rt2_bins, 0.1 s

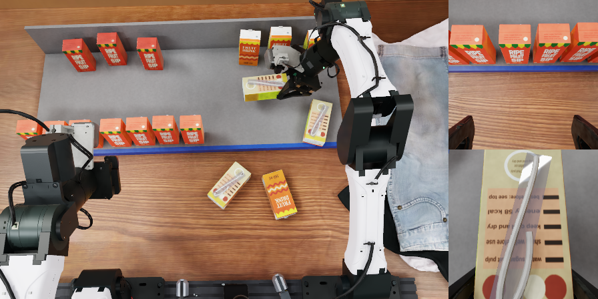R 462 -120 79, -14 59 -79, 99 6 -13, 48. L 239 251 212, 58 0 -81, 1 -100 1, 69. Camera 38 2 901, 31 1 -95, -1 -100 -2

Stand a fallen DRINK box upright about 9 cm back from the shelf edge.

0 121 127 134 125 147 110 139 128 128 128 128 128 128 68
